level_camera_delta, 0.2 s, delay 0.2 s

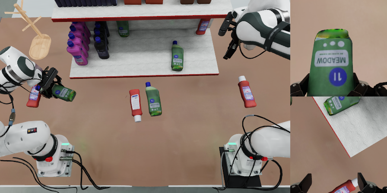R 415 734 527, 1 100 0, 49 0 87, 89. L -527 974 409, 30 93 -19, -28 -10 -95, 79. Camera 1044, 0 93 36, 100 0 0

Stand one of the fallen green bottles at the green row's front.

R500500500500500500499 L571478506500512509461
